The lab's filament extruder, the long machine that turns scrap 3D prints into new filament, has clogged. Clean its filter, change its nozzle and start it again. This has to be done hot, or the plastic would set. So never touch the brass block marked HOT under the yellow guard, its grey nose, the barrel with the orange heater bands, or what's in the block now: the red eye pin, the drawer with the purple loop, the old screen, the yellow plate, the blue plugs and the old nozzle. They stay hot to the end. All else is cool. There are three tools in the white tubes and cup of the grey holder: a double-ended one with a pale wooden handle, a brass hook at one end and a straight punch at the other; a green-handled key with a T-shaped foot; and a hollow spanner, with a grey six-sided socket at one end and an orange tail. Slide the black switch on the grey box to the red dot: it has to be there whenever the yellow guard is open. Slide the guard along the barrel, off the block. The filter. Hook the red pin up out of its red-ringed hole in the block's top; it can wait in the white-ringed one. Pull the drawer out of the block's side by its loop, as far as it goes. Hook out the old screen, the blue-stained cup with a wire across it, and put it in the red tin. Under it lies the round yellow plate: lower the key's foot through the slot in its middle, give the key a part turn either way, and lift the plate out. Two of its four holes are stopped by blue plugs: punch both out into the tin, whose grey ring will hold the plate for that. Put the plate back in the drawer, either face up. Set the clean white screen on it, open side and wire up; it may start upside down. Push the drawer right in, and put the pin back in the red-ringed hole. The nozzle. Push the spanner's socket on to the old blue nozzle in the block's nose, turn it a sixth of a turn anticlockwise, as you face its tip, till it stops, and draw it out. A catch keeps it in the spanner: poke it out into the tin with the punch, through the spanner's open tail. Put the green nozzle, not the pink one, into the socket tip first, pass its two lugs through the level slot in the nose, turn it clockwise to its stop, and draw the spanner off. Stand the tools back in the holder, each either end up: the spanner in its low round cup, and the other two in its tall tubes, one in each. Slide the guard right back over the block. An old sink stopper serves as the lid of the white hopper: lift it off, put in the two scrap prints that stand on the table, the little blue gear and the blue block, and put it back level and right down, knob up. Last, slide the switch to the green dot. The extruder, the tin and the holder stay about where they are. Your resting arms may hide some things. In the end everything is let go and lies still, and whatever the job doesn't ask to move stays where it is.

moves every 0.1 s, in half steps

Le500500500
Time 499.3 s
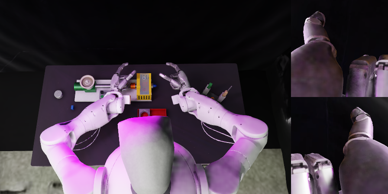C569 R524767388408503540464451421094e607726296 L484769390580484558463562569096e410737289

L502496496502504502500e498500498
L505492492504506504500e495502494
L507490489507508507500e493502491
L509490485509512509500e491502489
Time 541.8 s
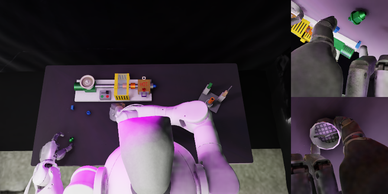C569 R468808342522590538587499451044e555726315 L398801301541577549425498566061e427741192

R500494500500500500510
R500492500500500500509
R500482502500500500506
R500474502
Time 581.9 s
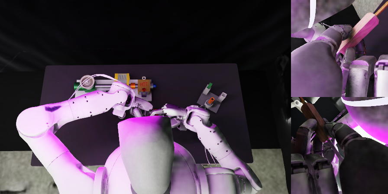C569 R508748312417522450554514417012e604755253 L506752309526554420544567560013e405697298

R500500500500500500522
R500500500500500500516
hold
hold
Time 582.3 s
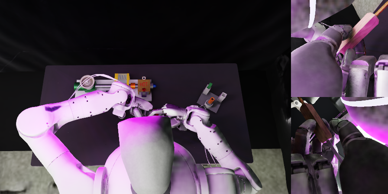C569 R508748312417522449554514417029e605755253 L506752310526554420544567560013e405697298

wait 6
R517498511e505494506
R550488532e519484514
R555484535e521482516
R529492518e509490509
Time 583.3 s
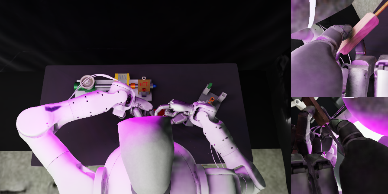C569 R516746317416522450554514417029e607753255 L506752310526555420544567560013e405697298

R506498502
hold
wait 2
L490492519510500499490e493496493
L469476560531502494490e480490480
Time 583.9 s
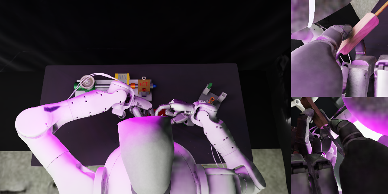C569 R516746317417522450554514417029e607753255 L504750313526559424545562564013e404696297

L449462586545502492490e468486469
L452466570535502495490e474490472
L477484530514500499490e489496487
L496496506
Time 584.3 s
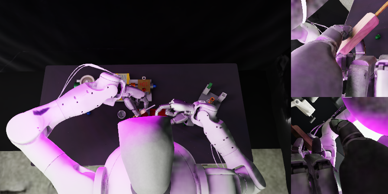C569 R516746317417522450554514417029e607753255 L497745324527572436548548574013e400695293

hold
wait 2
L503502510502500498490e502504502
L513508533509498493490e509516511
L525514560515498485490e516530519
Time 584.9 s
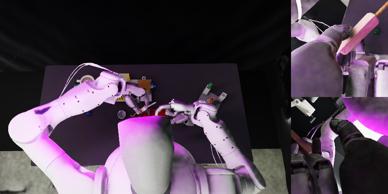C569 R516746317417522450554514417029e607753255 L499746329531574440549542577013e401697294

L532520581520498480490e524544526
L535530593522498476490e530558528
L532540595524498476490e536568527
L529550589524500476490e538574521
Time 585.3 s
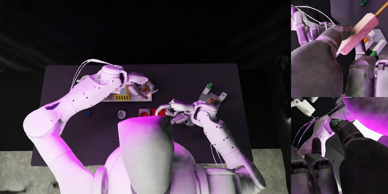C569 R516746317417522450554514417029e607753255 L505753349544577454553519583013e408709299

L522558576522502480490e539574515
L511564559519502484490e536572507
L507564543515502487490e530562500
L502556526509502493490e524548498
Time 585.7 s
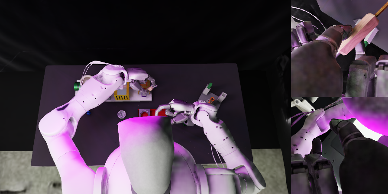C569 R516746317417522450554514417029e607753255 L507766361552577463555502583013e415723301

L501534512506500496490e514528497
L502512502e504512498
hold
hold
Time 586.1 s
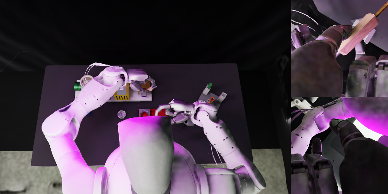C569 R516746317417522450554514417029e608752256 L508769362553577465555500584013e416726300

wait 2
R501530512493498485500e505494516
R507602537480498454500e516478549
R530654555472500429500e523464568
R541626543479500440500e518466554
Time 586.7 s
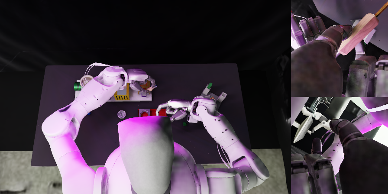C569 R520768325428541444554482418029e610748264 L508769362553577465555500584013e416726300

R522552520492500473500e508484523
R506510504
hold
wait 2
R499506516502504496500e497500510
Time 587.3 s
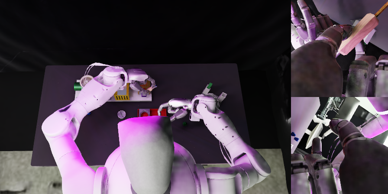C569 R522772327431546443552477418029e611746268 L508769362553577465555500584013e416726300

R497516560507512483500e489496535
R495520612513520469500e479490566
R498516644515526461500e471482584
R506504649517528459500e471472586
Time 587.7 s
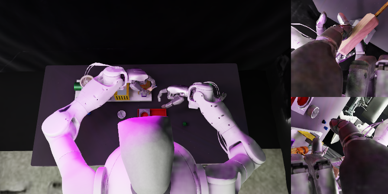C569 R522776351437566459532474409029e607744280 L508769362553577465555500584013e416726300

R510492627517526465500e476468572
R509488583512518479500e484476545
R503494532505506492500e493490517
R500498506
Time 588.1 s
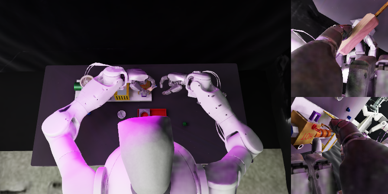C569 R523775365443577470520477405029e604740289 L508769362553577465555500584013e416726301

hold
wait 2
L502504506498504502490
L505508512496508504490
L505506514498506504490
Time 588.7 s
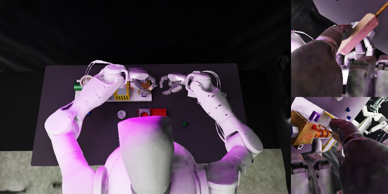C569 R523775365443577470520477405029e604740289 L508770364551577462557502582013e419725302

L503502514
L499500514
L499500512
L499494508
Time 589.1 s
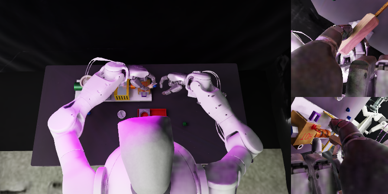C569 R523775365443577470520477405029e604740289 L507770367550578462558503582013e421725304

L500486504
L500482504498500498490
L498480502
L494478504495496492490
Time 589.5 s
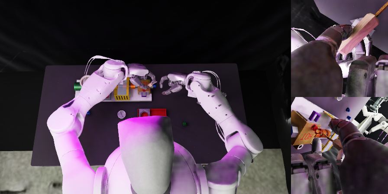C569 R523775365443577470520477405029e604740289 L507767367552576461557503582013e421724304

L491476509493490485490
L489476509491488485490
L489476509491490485490
L491480507493492487490
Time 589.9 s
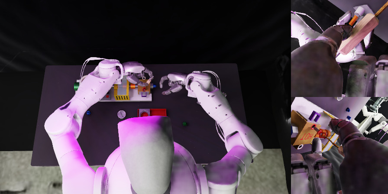C569 R523775365443577470520477405029e604740289 L505762369562568461551502586013e419725302

L494484505495492490490
L496492502498496496490
hold
hold
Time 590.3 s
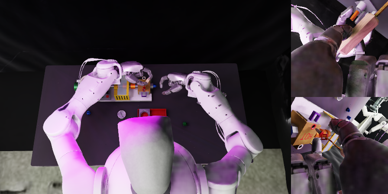C569 R523775365443577470520477405029e604740289 L504760369565566462549502587013e418726301

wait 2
L499500508500496498490
L499500514498492496490
L496500520498486494490
L494498524499484492490
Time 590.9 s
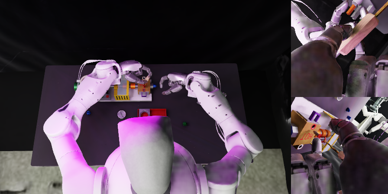C569 R523775365443577470520477405029e604740289 L504760373570563466543501590013e417727301

L492498525497482492490
L494500526497482492490
L494500526499484492490
L494500524498484494490
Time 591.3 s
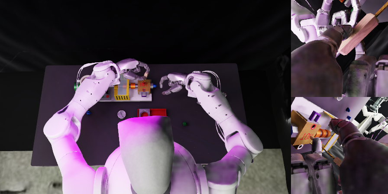C569 R523775365443577470520477405029e604740289 L502760378577558475531500595013e417729300

L497500516498490496490
L497500514498492496490
L499498516500490494490
L497498516500488494490
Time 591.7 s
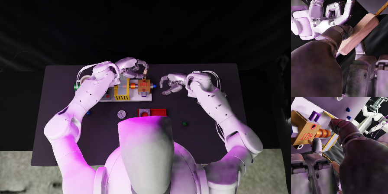C569 R523775365443577470520477405029e604740289 L502760382581555481523500597013e417730299

L497498508498492496490
L497500508498494498490
L497500512498494496490
L499500512500492496490
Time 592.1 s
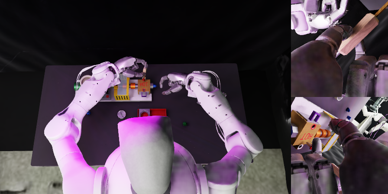C569 R523775365443577470520477405029e604740289 L501760384583553485518500598013e417731298

L499500510500492496490
L497500508498494498490
L497500508498496498490
L499498508500496498490
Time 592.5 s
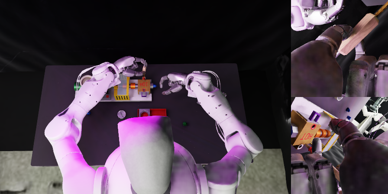C569 R523775365443577470520477405029e604740289 L501760386585552488514500599013e417732298

L500498506500496498490
L500498506500494496490
L499500508498494496490
L497500508
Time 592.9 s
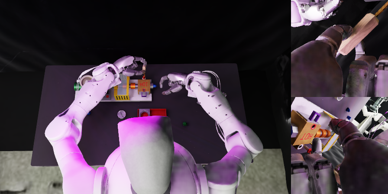C569 R523775365443577470520477405029e604740289 L500760387586550491510501599013e417733298

L500498506500496498490
L500498504
L500500504500496498490
L500500506
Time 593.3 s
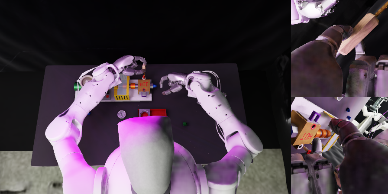C569 R523775365443577470520477405029e604740289 L500760388587549493507500600013e418733298

L497500508498496498490
L499498508498494498490
L500500504
hold
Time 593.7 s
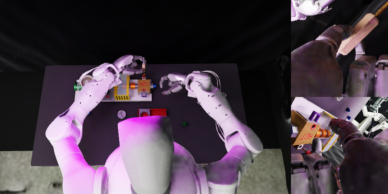C569 R523775365443577470520477405029e604740289 L500760390587548495505501600013e418734298

hold
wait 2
L502504504
L504508506
L504510502
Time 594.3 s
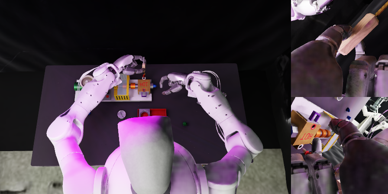C569 R523775365443577470520477405029e604740289 L500761390588548496504501600013e419734298

L502512500
L500514500
L500514500
L502516498
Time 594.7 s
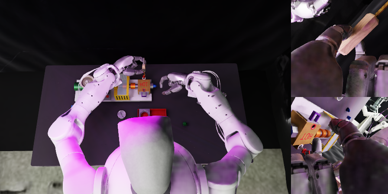C569 R523775365443577470520477405029e604740289 L500763390588548496504501600013e420735298

L502518498
L502522498
L502522498
L502514498
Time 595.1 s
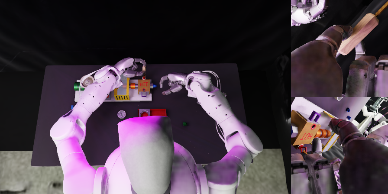C569 R523775365443577470520477405029e604740289 L500767390588548496504501600013e421736298

L508506499
L514504497
L512504497
L510500497
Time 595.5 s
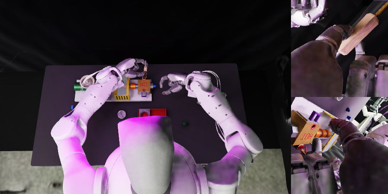C569 R523775365443577470520477405029e604740289 L503768390588548496505501600013e422736298

L510498497
L510496497
L510498499
L508488499
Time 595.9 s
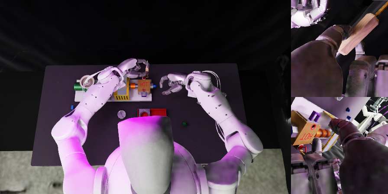C569 R523775365443577470520477405029e604740289 L505767389588548495505501600013e422736298

L508478499
L506476500
L504480498
L502490498
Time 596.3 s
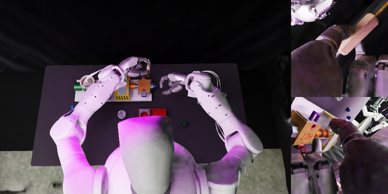C569 R523775365443577470520477405029e604740289 L506763389588548495505501600013e421735298

hold
hold
hold
L500502498502500502490e496498498
L499504490506496504490e483496493
